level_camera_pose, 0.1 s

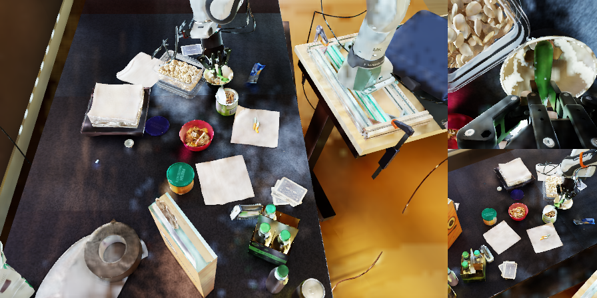R -15 940 955, 16 93 -33, 90 0 44, 18. Camera 1016, 1 84 54, 100 -1 0
R496735489516593467590500544018

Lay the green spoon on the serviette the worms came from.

R498723483515594470591499542000
